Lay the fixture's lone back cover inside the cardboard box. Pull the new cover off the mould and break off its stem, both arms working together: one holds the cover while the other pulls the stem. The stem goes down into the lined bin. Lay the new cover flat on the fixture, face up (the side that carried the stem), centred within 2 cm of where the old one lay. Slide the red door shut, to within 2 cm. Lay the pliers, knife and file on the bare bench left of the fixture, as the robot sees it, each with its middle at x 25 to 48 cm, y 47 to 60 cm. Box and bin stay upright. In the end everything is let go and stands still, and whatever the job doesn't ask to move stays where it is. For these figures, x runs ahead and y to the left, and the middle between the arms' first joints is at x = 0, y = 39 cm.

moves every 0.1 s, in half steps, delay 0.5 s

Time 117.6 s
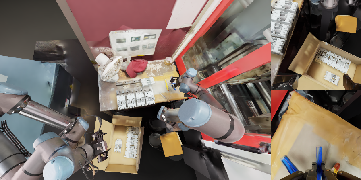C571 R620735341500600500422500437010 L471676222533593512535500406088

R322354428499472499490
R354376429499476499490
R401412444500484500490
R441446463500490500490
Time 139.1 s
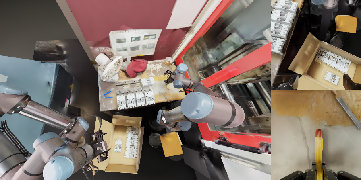C571 R606739353500600499401500484012 L471676222533593512535500406088

hold
hold
hold
hold
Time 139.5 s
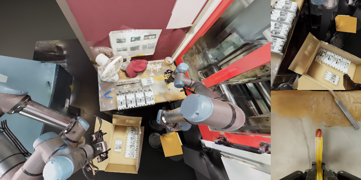C571 R606737353500600500401500484012 L471676222533593512535500406088

hold
R480486500500494500490
R428444500500480500490
R357386487500460500490
R289328463500442500490
R317350462500450500490
R295326427500444500490
R353372436499458499490
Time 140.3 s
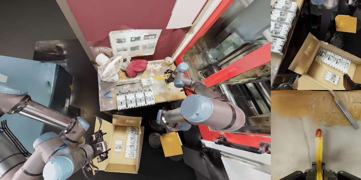C571 R606736353500600500401500484012 L471676222533593512535500406088

R351364415497456500490
R378384419497462500490
R413412435500472500490
R443442456500482500490
